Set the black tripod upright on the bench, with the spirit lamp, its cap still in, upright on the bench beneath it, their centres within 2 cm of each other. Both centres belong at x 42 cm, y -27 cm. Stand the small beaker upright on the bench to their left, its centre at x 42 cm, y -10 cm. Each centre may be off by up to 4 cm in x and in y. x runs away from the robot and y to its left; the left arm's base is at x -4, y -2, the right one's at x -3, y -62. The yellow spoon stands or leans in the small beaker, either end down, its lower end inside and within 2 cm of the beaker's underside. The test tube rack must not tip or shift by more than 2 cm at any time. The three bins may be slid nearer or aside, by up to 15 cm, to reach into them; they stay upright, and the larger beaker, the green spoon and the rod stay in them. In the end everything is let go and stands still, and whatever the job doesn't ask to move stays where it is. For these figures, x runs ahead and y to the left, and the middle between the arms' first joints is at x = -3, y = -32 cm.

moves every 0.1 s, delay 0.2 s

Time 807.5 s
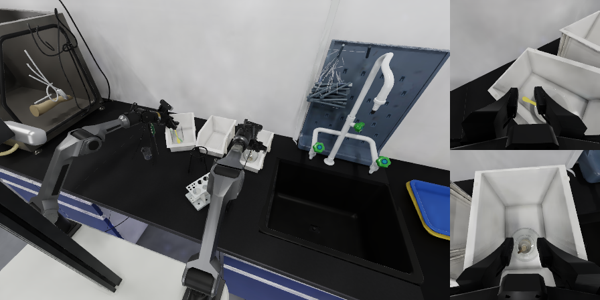C542 R534666438523585547590500456039 L432655484543560567572521434026

L500498500
hold
hold
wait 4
L501501498499499499500
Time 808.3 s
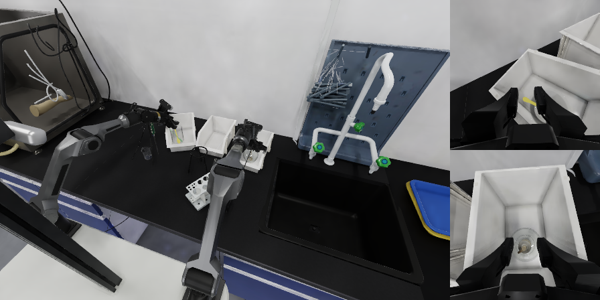C542 R534666438523585547590500456039 L432655484544559568573521435026

L503503495498499498500
L505503496496497496500
L506502498496496495500
L507501499494494493500
L509502499493494493500
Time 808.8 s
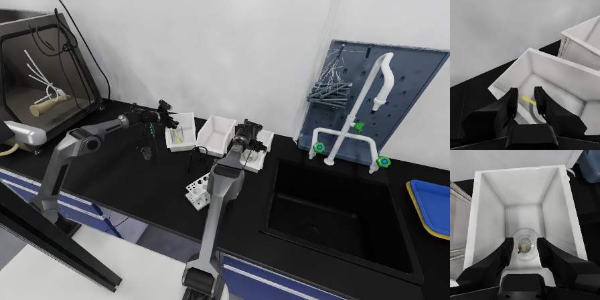C542 R534666438523585547590500456039 L431655483544559568576517437026

L509506499492494494500
L509510499491494494500
L508512499491493494500
L508511499491493494500
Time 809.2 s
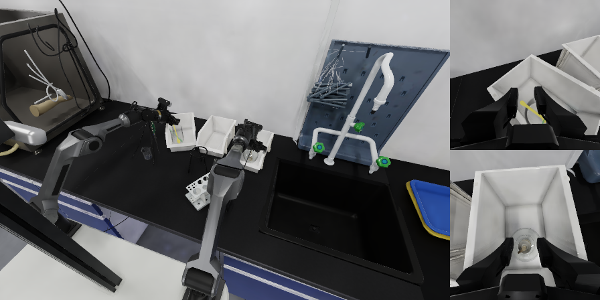C542 R534666438523585547590500456039 L434652484544558568582504443026

L507510499491493495500
L507509499492494495500
L506508499493495496500
L506509498493495497500
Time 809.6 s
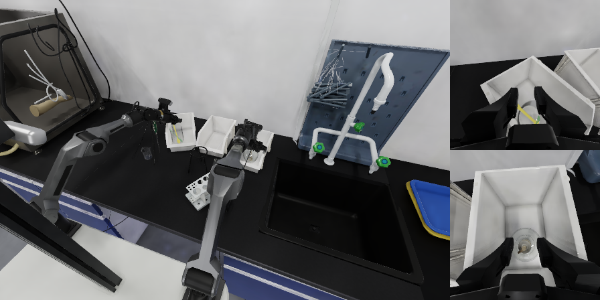C542 R534666438523585547590500456039 L436653485544560567587491451026

L504509498495497500495
L502509497497499502495
L501509497499501503492
L501508498499501503492
